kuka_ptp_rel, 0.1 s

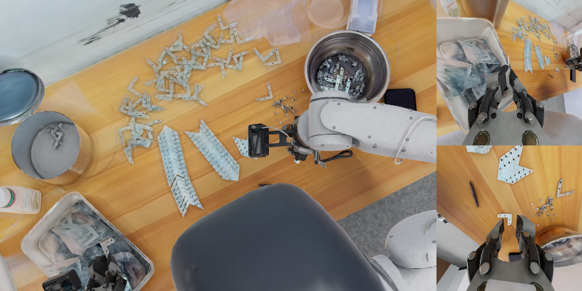R joints -59 -26 36 -120 -39 -12 71, 283 -227 71, 8 15 -99, 90 -44 0, 24. L joints 145 -88 -106 -135 50 -22 -29, 226 238 143, 77 -34 -55, -7 -89 45, 2. Camera 172 14 1285, 14 -7 -99, -44 -90 0

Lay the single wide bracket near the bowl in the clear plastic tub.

R: PTP_REL {A1 -0.10, A2 0.04, A3 -0.55, A4 0.32, A5 -0.64, A6 0.31, A7 1.09}
R: GRIP(25.0)
L: PTP_REL {A1 -0.04, A2 -0.08, A3 -0.39, A4 0.10, A5 0.27, A6 1.19, A7 -0.87}
L: GRIP(0.0)
